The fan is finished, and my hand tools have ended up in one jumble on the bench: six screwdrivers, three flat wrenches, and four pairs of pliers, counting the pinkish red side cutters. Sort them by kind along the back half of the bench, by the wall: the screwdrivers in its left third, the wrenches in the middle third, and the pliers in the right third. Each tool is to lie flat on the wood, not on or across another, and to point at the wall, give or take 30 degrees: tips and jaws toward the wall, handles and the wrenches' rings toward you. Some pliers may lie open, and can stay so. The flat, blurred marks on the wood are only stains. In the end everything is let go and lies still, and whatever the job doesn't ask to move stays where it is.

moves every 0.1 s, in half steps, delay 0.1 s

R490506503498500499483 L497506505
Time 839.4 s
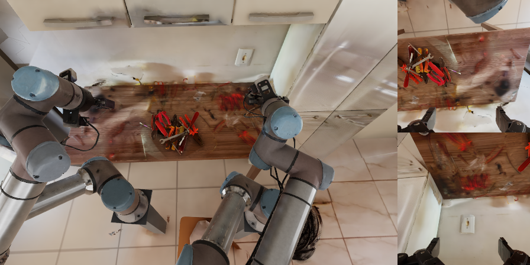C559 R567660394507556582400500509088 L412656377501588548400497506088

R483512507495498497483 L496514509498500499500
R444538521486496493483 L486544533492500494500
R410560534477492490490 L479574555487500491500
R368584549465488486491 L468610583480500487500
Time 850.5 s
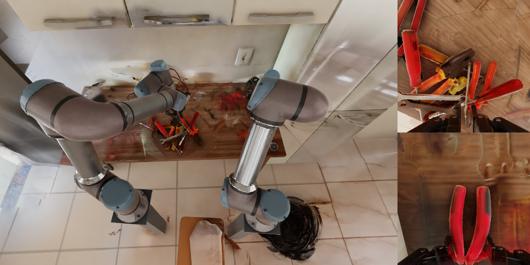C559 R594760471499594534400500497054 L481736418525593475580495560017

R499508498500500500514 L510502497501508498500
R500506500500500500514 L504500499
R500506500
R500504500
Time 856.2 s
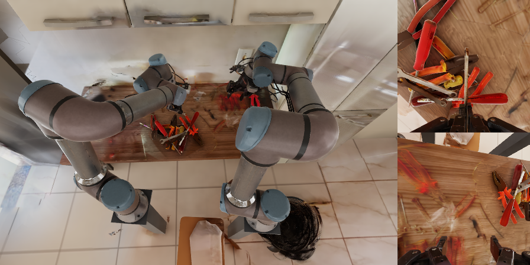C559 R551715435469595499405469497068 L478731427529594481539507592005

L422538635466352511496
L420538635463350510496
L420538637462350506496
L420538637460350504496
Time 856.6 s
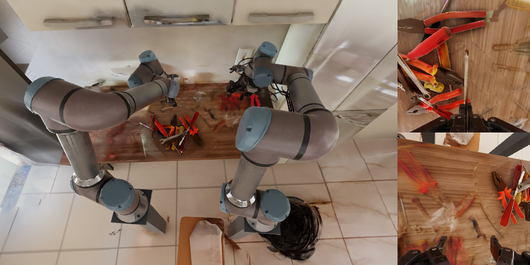C559 R551715435469595499405469497068 L469735443534593487478521595005

L420538637457350501496
L420540637454350500496
L420540635453352496496
L420542635450354492496
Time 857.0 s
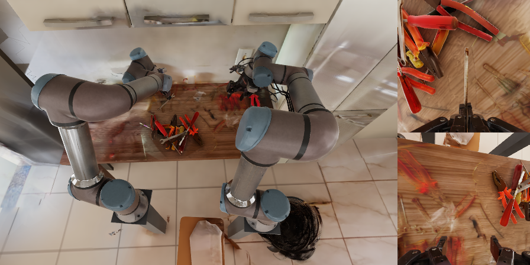C559 R551715435469595499405469497068 L461738458539592493432534566005

L430556618456374491496
L440570601461392492496
L457588571473426493496
L472602545482452496496
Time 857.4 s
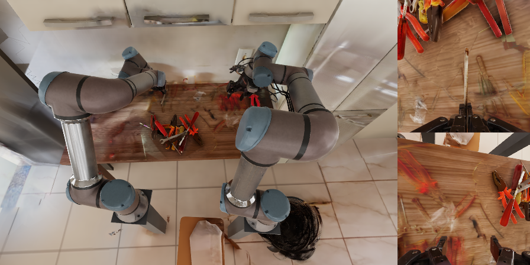C559 R551715435469595499405469497068 L451746474544590500411544509005

L484594525489474497496
L493582512494486500496
L497560505498494499496
L498542501
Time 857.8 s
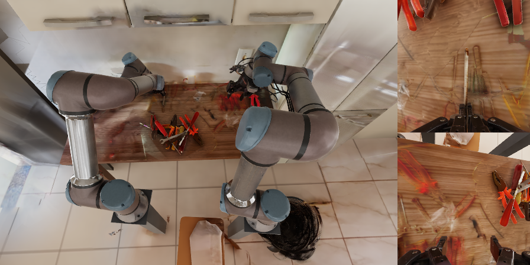C559 R551715435469595499405469497068 L449756477545589501411545498005

L499530498500498500514
L499520498500500500514
L499514498498500501514
L499510498498500501514
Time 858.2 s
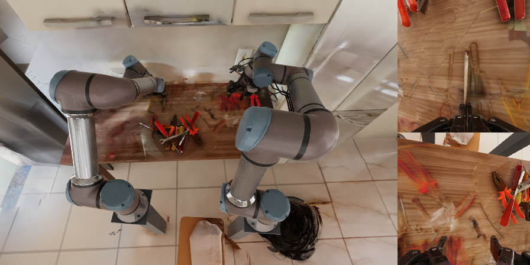C559 R551715435469595499405469497068 L449758477545589502411546497011

L499508498498500501508
L499506498
L499506498
L499504498
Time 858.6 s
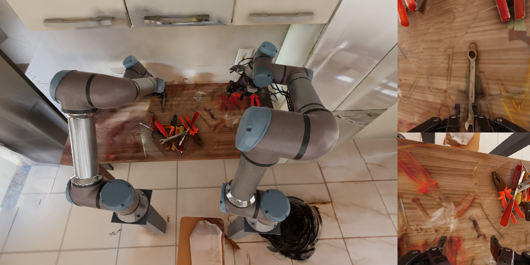C559 R551715435469595499405469497068 L449759477545589501411545497019

hold
hold
hold
hold
R493502498502496499462 L500492500
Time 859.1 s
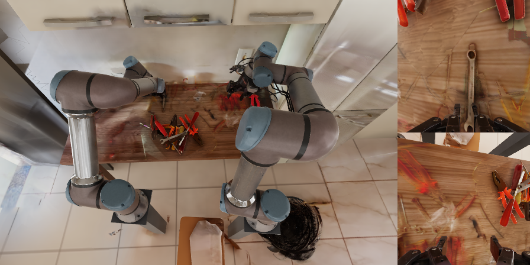C559 R551715435469595499405469497068 L449760477545589501411545497019

R486504493503490497462 L500486500
R453514479510464491462 L498456499
R422522463517440485490 L493426498
R386532445522410480470 L466402482502500501500
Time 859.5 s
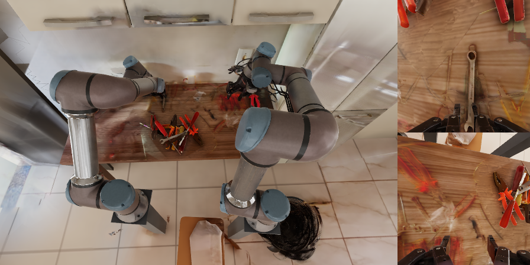C559 R549716435470596499405470491052 L449758476545589501411545497019

R360538434524388475485 L439390464501500504500
R341542424524372473500 L399390438502500508500
R332546420521364472500 L366396416501500510500
R327546418517360471500 L343400401501500512500
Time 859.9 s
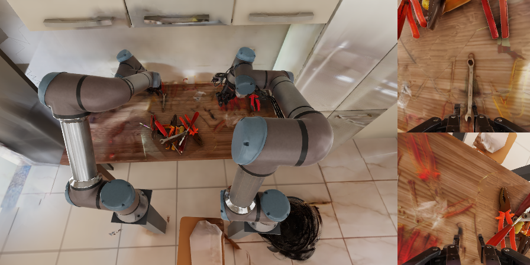C559 R533720428481598497415482450030 L443746473544590501410544497019

R325548416513358472500 L331402392501500512500
R324550414507356471500 L323402388499500513500
R324550414503354472500 L321400386499500513500
R323548417497354474500 L320400384499500513500
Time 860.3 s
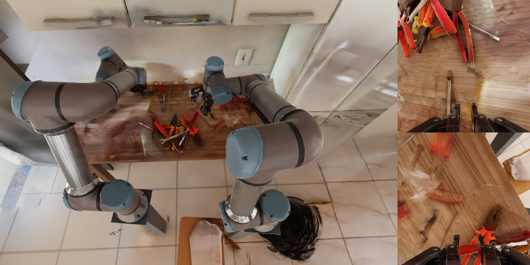C559 R510726417496600496464495407030 L420733459539592501408539497019

R323546417493354473500 L320400384499500513500
R332544420487364474500 L330406388501500512500
R341542424486372477500 L337410394501500512500
R376532440487400481500 L374428415501500510500
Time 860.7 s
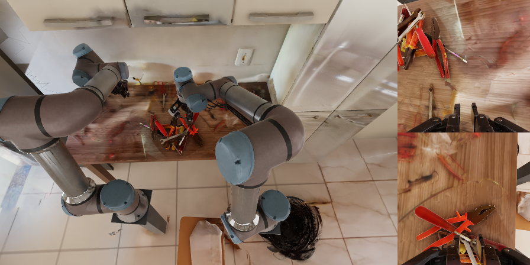C559 R492731408509599495515494401030 L402723447534594501406534497019

R408524456488426487500 L405446436500500506500
R443516472494454491500 L442464460
R467510484495474495500 L465476478
R483506492497486497500 L483486490
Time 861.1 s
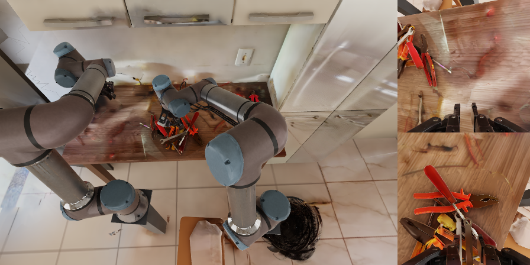C559 R479735402517598494548487413030 L388716438531595500405531496019

R493502496499492498500 L491490496
R497502497 L496494499
L498494501
L498496501
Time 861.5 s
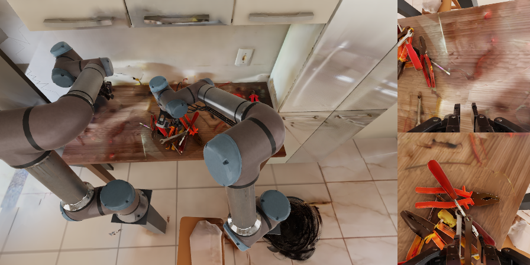C559 R478735402518598495551486415030 L387716438531595500405531496019

hold
hold
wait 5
R500506500
R501514498
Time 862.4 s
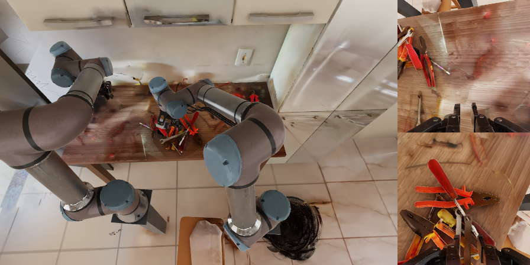C559 R478735401518598495551486415030 L387715438531595501405531497019

R505544495502502501500
R510572489503502503500
R512588491
R514594492
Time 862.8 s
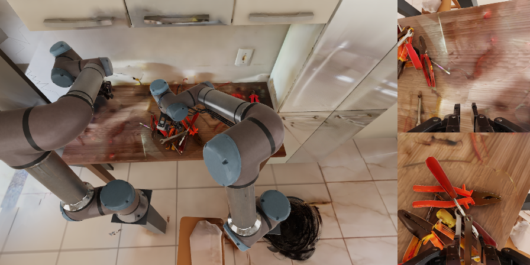C559 R478741401517598496551487415030 L387715438531595501405531497019

R515582494
R514568496
R510548499
R508532500
